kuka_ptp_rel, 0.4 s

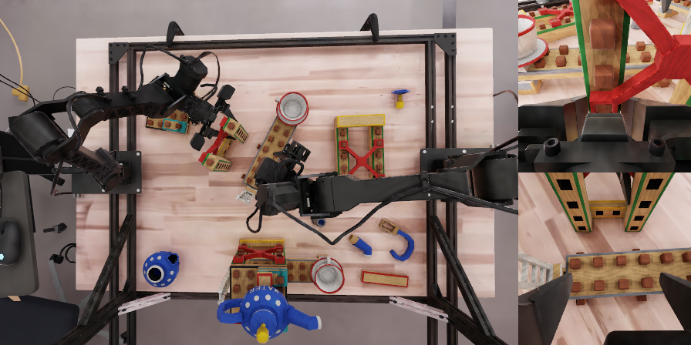R joints 6 113 85 -34 20 32, 6 23 117, 29 49 -82, 86 -51 0, 79. L joints 42 105 40 8 61 -125, 111 113 67, -47 -79 -41, -86 52 -2, 31. Camera -2 8 850, 0 5 -100, 0 -100 -5

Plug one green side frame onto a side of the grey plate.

R: GRIP(77.9)
L: PTP_REL {A1 -1.67, A2 -0.87, A3 -0.64, A4 3.45, A5 -1.58, A6 -4.34}
L: GRIP(0.0)
